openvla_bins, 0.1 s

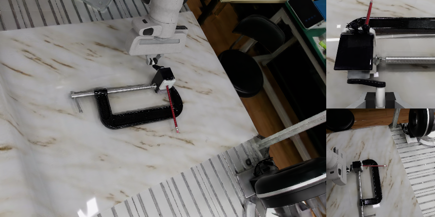R -35 -158 909, -23 73 65, -87 15 -48, 11. Camera 773, 39 -41 -82

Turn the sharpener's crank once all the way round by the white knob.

131 127 127 128 128 128 28
